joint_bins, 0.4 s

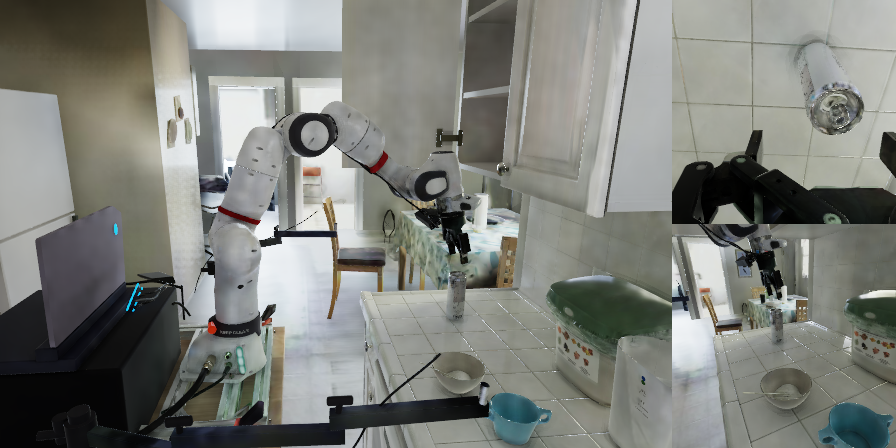R joints 16 20 -2 -104 -2 137 15, 674 171 218, 22 2 -98, -2 100 1, 84. Camera 130 -1042 646, 12 96 -24, 99 -12 0

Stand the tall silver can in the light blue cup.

138 133 121 133 129 128 131 255
